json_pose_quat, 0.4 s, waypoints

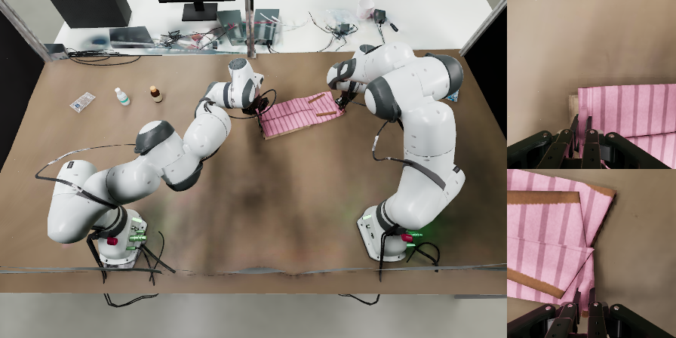R 578 -454 30, 0 0 -100, 52 -85 0, 12. L 531 -38 47, 7 -23 -97, 28 -93 24, 12. Camera -267 -25 1099, 43 1 -90, -1 -100 -2
{"right": {"position": [0.578, -0.454, 0.030], "rotation": [0.000, -0.962, -0.272, -0.002], "gripper": 0.012}, "left": {"position": [0.531, -0.038, 0.047], "rotation": [0.119, 0.982, 0.147, 0.020], "gripper": 0.012}}

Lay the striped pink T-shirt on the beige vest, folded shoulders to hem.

{"right": {"position": [0.576, -0.454, 0.031], "rotation": [0.001, -0.962, -0.272, -0.002], "gripper": 0.000}, "left": {"position": [0.531, -0.036, 0.046], "rotation": [0.116, 0.982, 0.147, 0.019], "gripper": 0.003}}
